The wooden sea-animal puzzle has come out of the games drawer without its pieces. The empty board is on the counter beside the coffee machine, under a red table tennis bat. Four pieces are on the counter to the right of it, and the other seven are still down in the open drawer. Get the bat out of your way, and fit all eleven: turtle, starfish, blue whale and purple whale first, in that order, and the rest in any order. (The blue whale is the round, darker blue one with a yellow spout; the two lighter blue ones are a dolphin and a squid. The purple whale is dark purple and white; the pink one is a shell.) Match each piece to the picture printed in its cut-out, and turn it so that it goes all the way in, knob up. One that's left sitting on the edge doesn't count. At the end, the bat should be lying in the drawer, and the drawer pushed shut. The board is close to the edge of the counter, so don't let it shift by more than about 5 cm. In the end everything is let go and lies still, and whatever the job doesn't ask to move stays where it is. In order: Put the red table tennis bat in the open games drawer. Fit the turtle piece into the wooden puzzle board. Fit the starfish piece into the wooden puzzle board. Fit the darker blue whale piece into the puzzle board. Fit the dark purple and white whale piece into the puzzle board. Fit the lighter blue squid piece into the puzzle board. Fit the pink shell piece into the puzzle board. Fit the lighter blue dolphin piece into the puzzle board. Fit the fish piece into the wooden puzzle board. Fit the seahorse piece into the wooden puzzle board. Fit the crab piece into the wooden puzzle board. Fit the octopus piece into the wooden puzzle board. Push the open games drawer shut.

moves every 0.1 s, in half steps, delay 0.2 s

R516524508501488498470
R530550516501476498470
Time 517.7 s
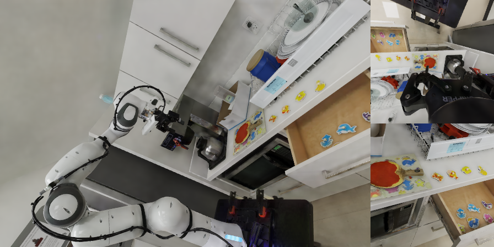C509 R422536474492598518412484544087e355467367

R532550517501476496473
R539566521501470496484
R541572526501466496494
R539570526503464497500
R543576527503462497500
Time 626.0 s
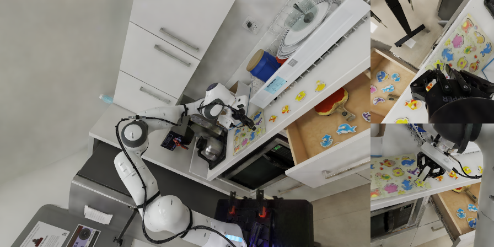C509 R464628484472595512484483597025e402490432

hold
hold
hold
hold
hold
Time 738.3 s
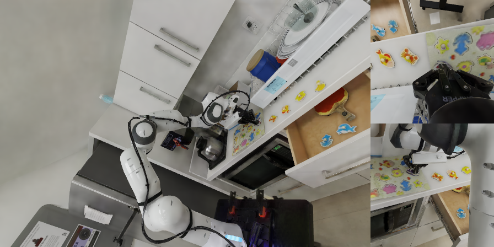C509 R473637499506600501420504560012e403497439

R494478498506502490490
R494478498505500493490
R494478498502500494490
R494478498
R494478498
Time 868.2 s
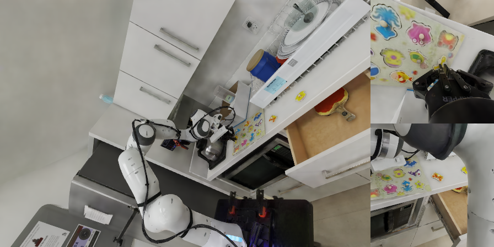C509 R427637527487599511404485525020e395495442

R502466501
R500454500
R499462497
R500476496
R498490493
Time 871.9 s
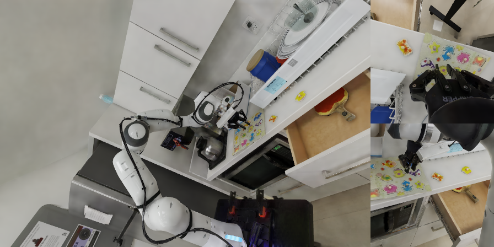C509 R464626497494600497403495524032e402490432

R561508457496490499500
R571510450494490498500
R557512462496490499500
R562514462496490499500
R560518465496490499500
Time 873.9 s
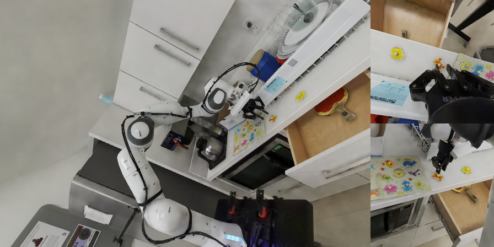C509 R489628475498599489402500521032e410494429

R511518504502492501500
R509516504502494501500
R507514505
R504508506
R502502507
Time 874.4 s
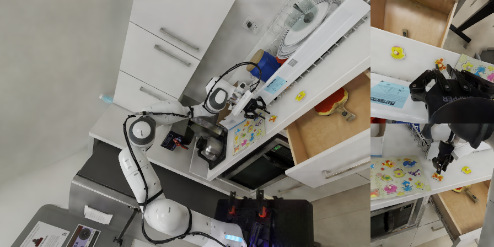C509 R490630475497599489402500518032e411495429

R500498506
R500498504
hold
hold
hold
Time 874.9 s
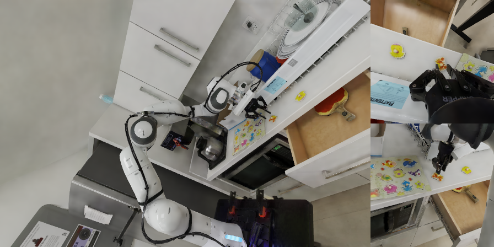C509 R491630476498599489401500517032e412496429

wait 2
R496498499
R496498499
R496498499
R496498499
R496512500
R495524502
R495526502
R497530503
R497530501
R499528502
R499528502
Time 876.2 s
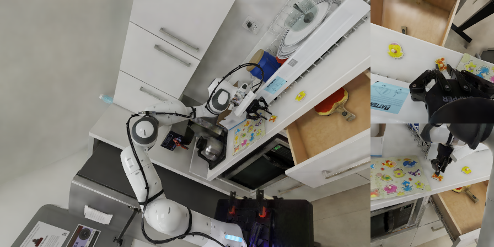C509 R490633476498599489401500517032e413497430

R501522503
R500520504
R502522505
R502520505
R502516505
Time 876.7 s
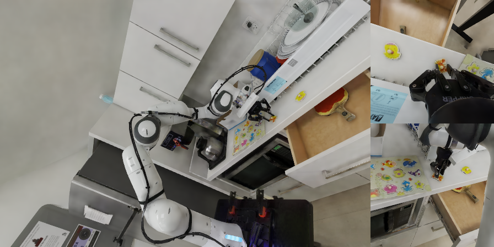C509 R490637476498599489401500517032e414499431

R502512505
R504508506
R504506506
R504506506
R505504504
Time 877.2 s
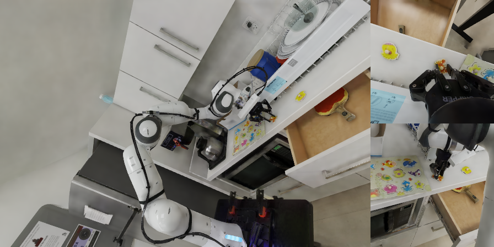C509 R490638476498599489401500517032e414500431

R503504503
hold
hold
hold
R498500499500500500468
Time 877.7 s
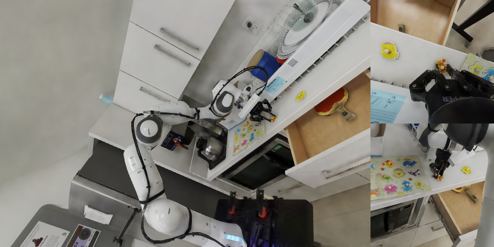C509 R490639476498599490402500517032e414500432

R498500499500500500468
R498500499500500500470
R497500497500500500481
R497500497500500500489
R497500497500500500489
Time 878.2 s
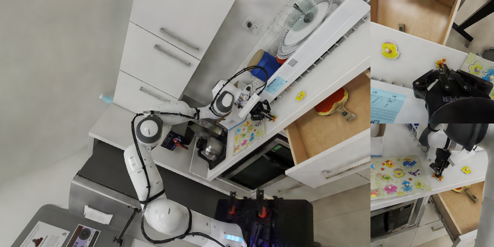C509 R491638477498599490402500517011e414500431

R497500497500500500489
R497500497
R497500497
R497500497
R497500497
R497500497
R497500497
R497500497
R497500497
R492468499500508500490
R487434501500516500490
R473424509500532500490
R459418517500544500490
R442432523499552502490
R431450525499556502490
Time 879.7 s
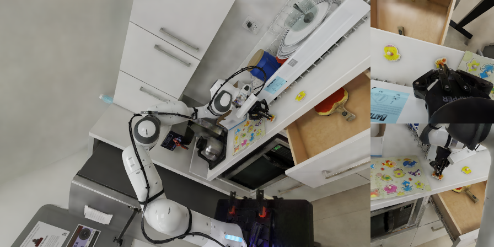C509 R489633478497600492404500529011e412497431

R426466525497556503490
R427474523497558503490
R431476525497558503490
R432476526497558501490
R434476526497558501490
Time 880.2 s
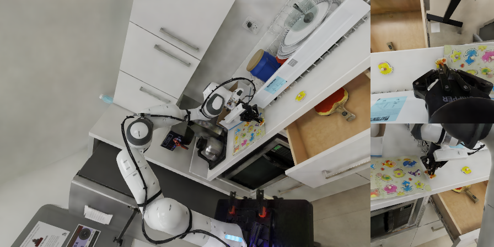C509 R477630483493600494420498559011e406492431

R436476527497558501490
R436476527497560501490
R438476528496560500490
R439476530496558500490
R439476530496558499490
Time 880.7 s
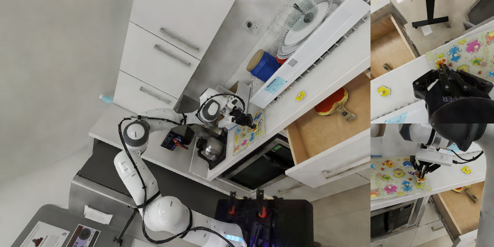C509 R465630488489599496446498584011e401490433

R438476532497558501490
R437478530497558501490
R437478530497558501490
R439478530496558500490
R437476531495558502490
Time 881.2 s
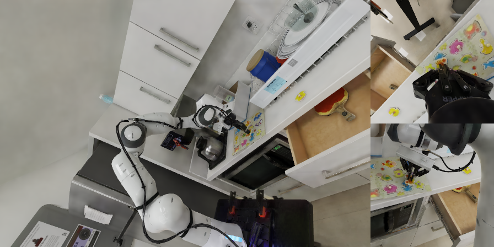C509 R453630493486599498479499598011e395488435

R437476531495558502490
R438476532495558502490
R438478532494558504490
R438478532494558504490
R438478534494558504490
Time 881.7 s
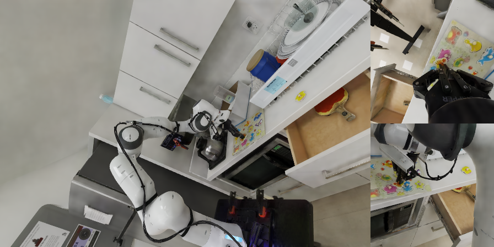C509 R441630498483599500514503599011e390487436

R436478533494558504490
R436478533494558504490
R435478535493558506490
R435478535493558506490
R453478527494542504490
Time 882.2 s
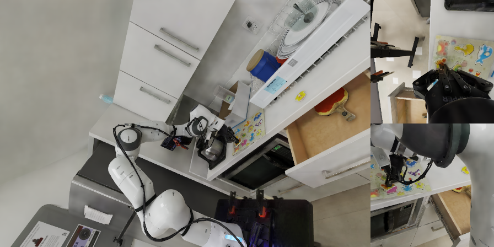C509 R430630504480598502548508588011e385486437

R458484525494538504490
R462486522494536504490
R464488522497536503490
R471496521497530503490
R478500517497522501490
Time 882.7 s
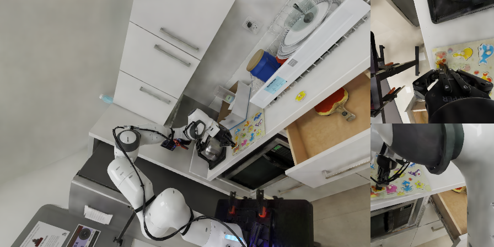C509 R422630507478597504568513572011e382485438

R485504516497518501490
R490508515497514501490
R491512518497514501490
R491514518497512501490
R490512520498512499490
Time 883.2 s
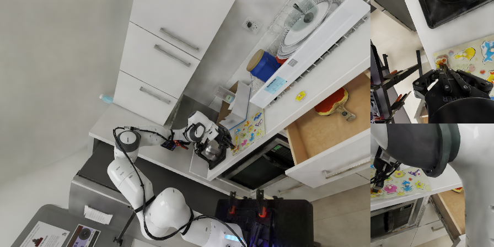C509 R419632507477597505575515564011e381486439

R491508522500508500490
R493502523
R494496521
R496494522
R496494522
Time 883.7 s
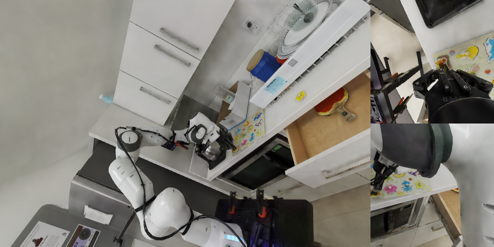C509 R418634507477597505578515561011e381487440

R497494520
R500494517
R503498510
R503500503
R505502498
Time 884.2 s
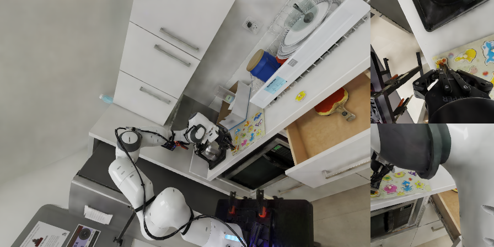C509 R418633510477597506579515560011e380487440

R501502496
hold
hold
hold
hold
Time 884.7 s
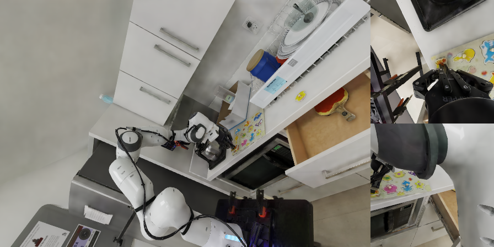C509 R418634510477597506579515560011e380488441

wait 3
R500504500
R500508500500498500490
R500510500
R500512500
R500514500
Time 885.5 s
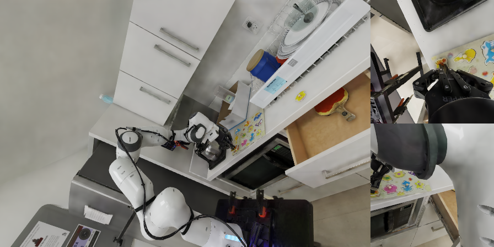C509 R418634510477597506579515560011e380488441

R499512502
R501512503
R500510504
R500508504
R500506504
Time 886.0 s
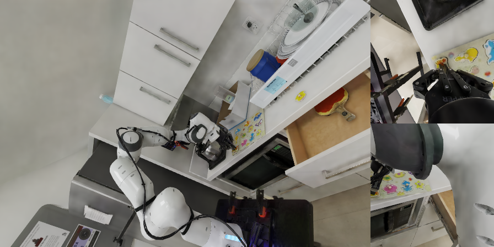C509 R418635510477597505579516559011e380488442

R500504504
R501504503
hold
hold
hold
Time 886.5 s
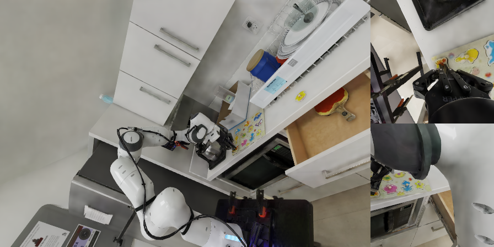C509 R418636510476597505578516560011e380489442

hold
hold
R504500500
R504500500
R506500500
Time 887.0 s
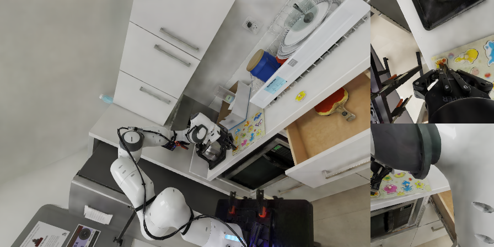C509 R418636510477597505578515561011e380489442

R506500502
R506500502
R506500502
R506500502
R506500502
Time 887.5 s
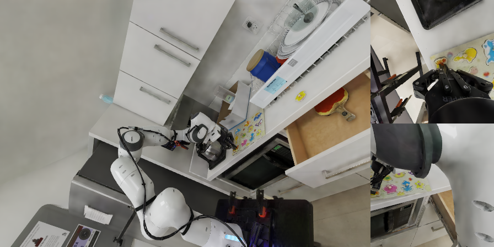C509 R419636510477597506578515561011e381489442

R504500500
hold
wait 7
R500500500500500500515
R499500502500500500515
R499490502500500500515
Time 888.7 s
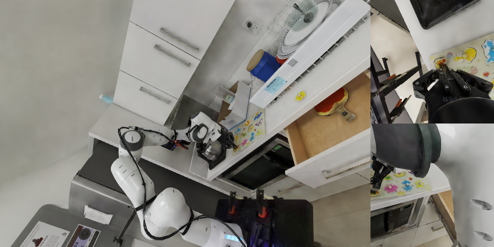C509 R420636510477597506578515560011e381490442

R500482500500500500506
R498466499
R497452497
R496454494
R492462493
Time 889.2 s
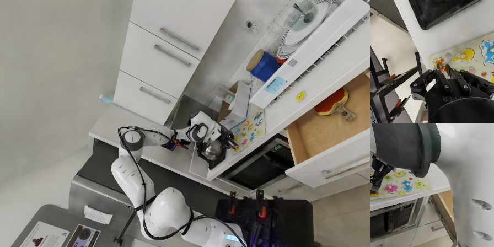C509 R421635512477597507578515561026e381489442

R488472491
R487482489
R488486487
R488486487
R488486487
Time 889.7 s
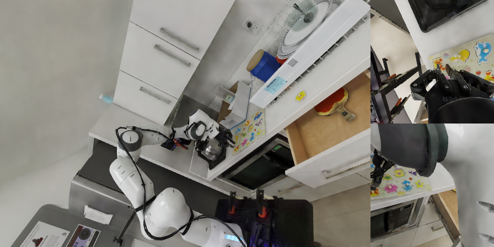C509 R421632512476597507578514561026e381488440

R489488489
R493492491
R496496494
hold
hold
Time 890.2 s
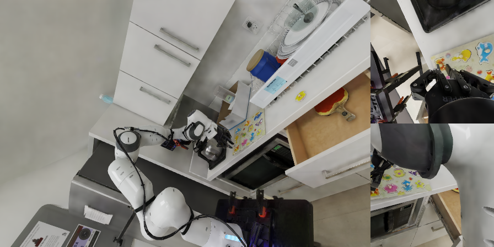C509 R420630511477597506578515561026e380486439

R504504501
R503504503
R503504503
R503504503
R503504503
R503504503
R503504503
R503504503
R529492492499506497506
R554482478497510497506
R559480475497510497506
R569482471497512497500
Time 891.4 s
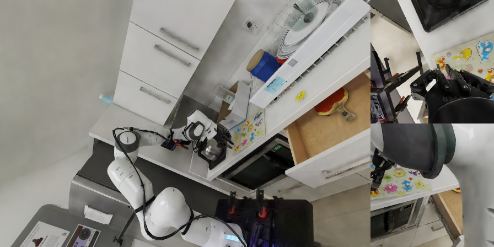C509 R422629509478597506579515559030e380486439

R572484468496514499500
R578488463496516500500
R562490472496514500500
R565492471496514500500
R567494470496514500500
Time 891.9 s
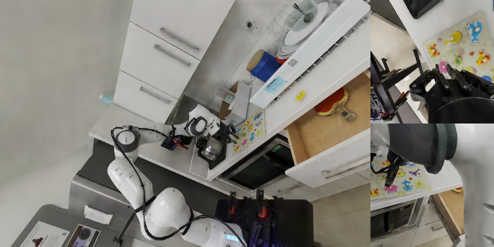C509 R436628502482598505585513552032e383485437

R577496465494516500500
R564500473496514500500
R570502473496514500500
R573504472494514500500
R583506468494516500500
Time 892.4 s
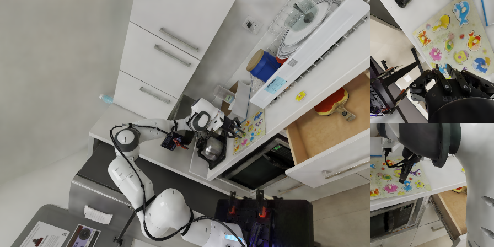C509 R448626496485599506589511543032e387486436

R568506474494512500500
R570506473494514500500
R575506473494514500500
R585506468494516500500
R569506475496512500500
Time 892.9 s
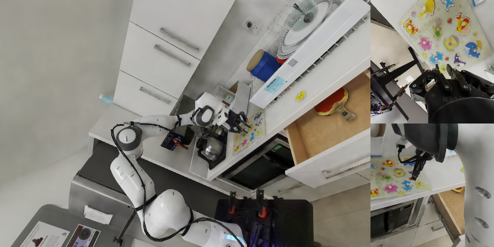C509 R461626489488599504593510535032e391488437

R573506472496514500500
R576506474496514500500
R584506470496516500500
R569506477496512500500
R572506474496514500500
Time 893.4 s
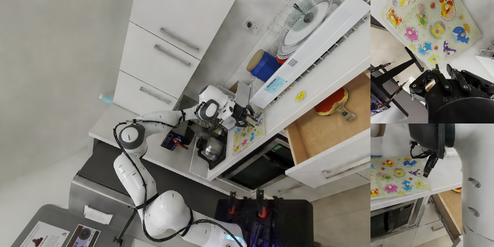C509 R475626483490599504596508526032e395491438

R576506474496516500500
R586506471496516499500
R571508478496514500500
R574508475496514500500
R576508474498514499500
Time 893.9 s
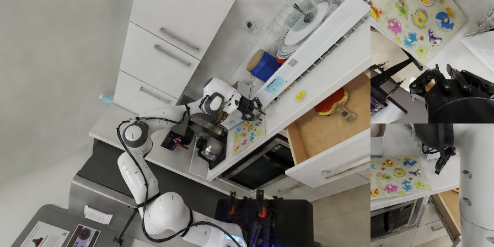C509 R489626476493600502598506516032e400495438

R586508471496516499500
R571508478498514499500
R573508477497514501500
R578510476500516500500
R587508473498518499500
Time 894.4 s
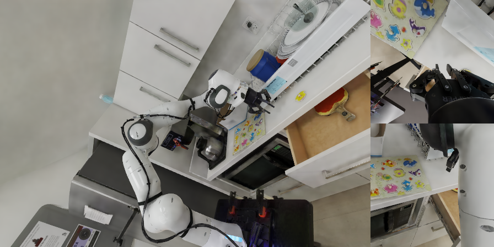C509 R501626469496600501600504507032e406499438

R572510480500514500500
R574510479500514500500
R573512483502514501500
R571510482502514501500
R566510484502512501500
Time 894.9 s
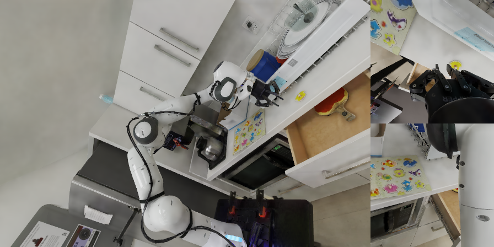C509 R514626463499600499600501498032e412504437

R552510492502510501500
R543516499504508501500
R535520505503508503500
R528522506503506503500
R526522506505506504500
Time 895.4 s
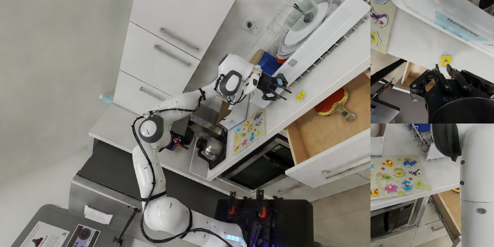C509 R523626458501600498600499493032e417509436

R524520505506506502500
R523520507506506502500
R523518507506506502500
R521516508506504502500
R515514510505504504500
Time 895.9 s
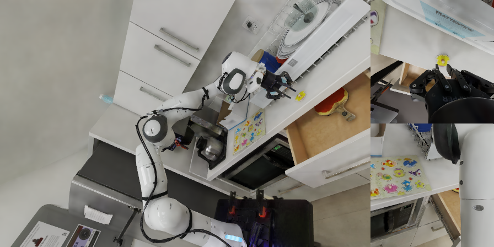C509 R527629457501600497599498490032e419512436

R511512511505502504500
R508510514507502505500
R506508513507502505500
R504508512507502505500
R504508512507502505500
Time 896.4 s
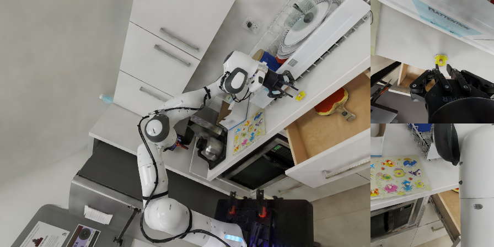C509 R528629456502600497599498489032e420514436

R505508510
R503506508
R502504505
R500502504
hold
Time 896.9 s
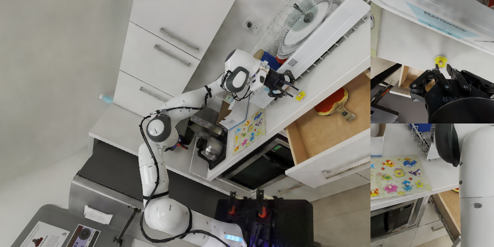C509 R529630457500600499599500487032e421516436

hold
hold
hold
hold
hold
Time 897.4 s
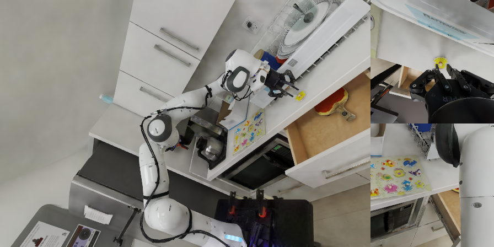C509 R529631458500600500599500488032e422516436

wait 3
R497514497
R498524495
R500526494
R503532493
R504532495
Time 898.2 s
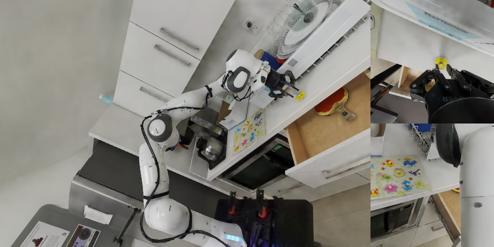C509 R528632458499600500599501488032e422517436

R508530497
R509528499
R511522500498500493500
R513522501498500493500
R513524499498500495500
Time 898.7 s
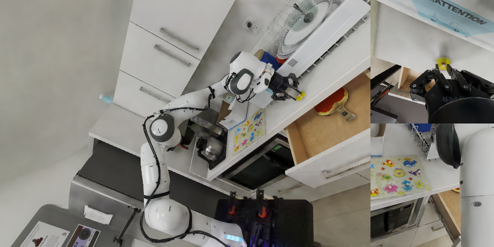C509 R527636457497600500599503488032e423519436

R511524498
R513520499
R515514501
R516510502500500494500
R515510501
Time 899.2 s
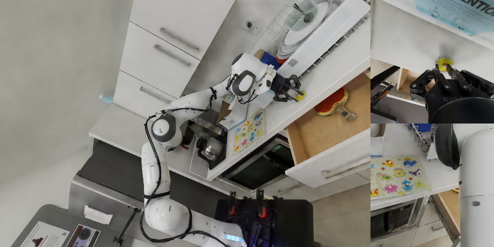C509 R527638457497600500599503488032e423520436

R515510501
R511510500
R507510498
R504508500
R501508498
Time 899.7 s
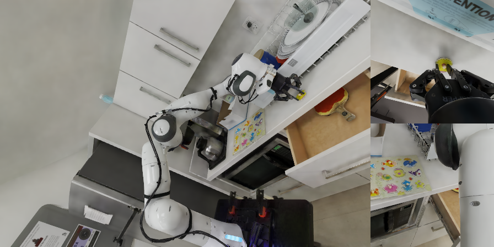C509 R529639457500600500599500488032e423520436

R501508498
R499508497
R499508497
R499508497
R499508497
R499508497
R499508497
R499508497
R499508497498500499468
R499508497498500499468
R497508497497500501471
R494510498499500502481
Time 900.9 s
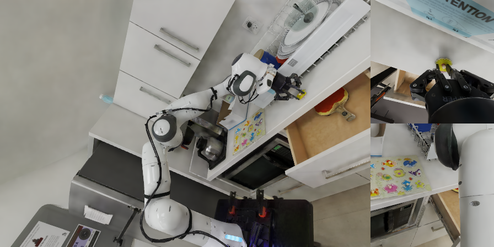C509 R530638457501600500599499488018e423520436

R493508497499500504488
R493508497499500504488
R493508497499500504488
R493508497
R493508497
R491508496
R493508497
R493508497
R493508497
R493508497
R493508497
R488474498499494504490
R485440501497488503490
R473428505497472503490
R458416510495460502490
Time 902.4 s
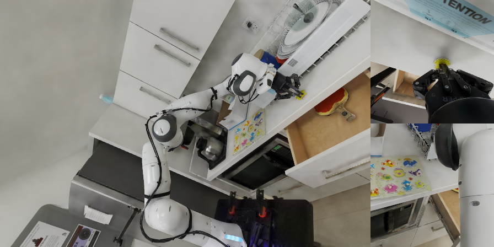C509 R530638457501600500599499490011e423520436

R439422513495450502490
R423432511492446503490
R410448511492446503490
R408458510493444502490
R407464509493444502490
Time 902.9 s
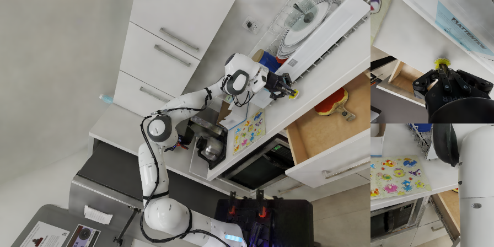C509 R526632462502600499598498518011e419514437

R407466509493444502490
R408464510493444502490
R408464510495444502490
R408464510495442502490
R408464510495442502490
